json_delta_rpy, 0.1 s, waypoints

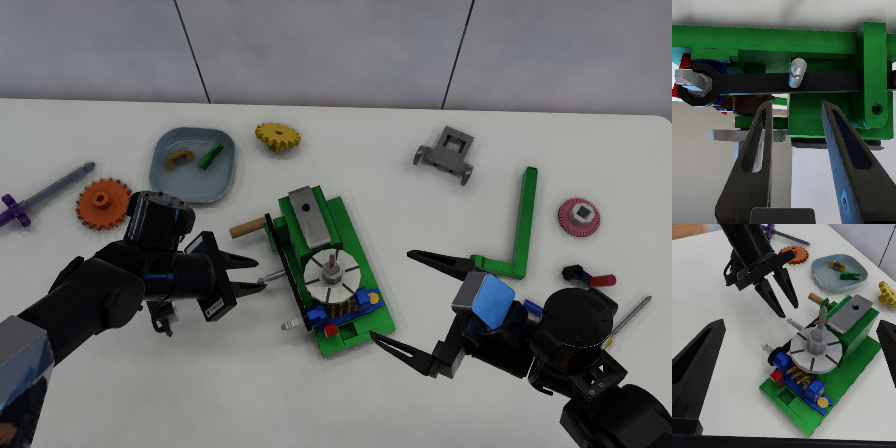R 246 -60 260, 42 88 -23, 90 -43 0, 96. L 319 126 86, 25 -66 -71, 92 39 -4, 32. Camera 71 4 894, 38 1 -93, 3 -100 0

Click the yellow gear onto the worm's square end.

{"right": {"position": {"x": -0.1, "y": 0.0, "z": 0.2}, "rotation": {"roll": -0.2, "pitch": 0.3, "yaw": -0.1}, "grip": 1.00}, "left": {"position": {"x": -0.2, "y": 1.2, "z": -0.3}, "rotation": {"roll": 0.1, "pitch": 0.5, "yaw": -0.2}, "grip": 0.34}}
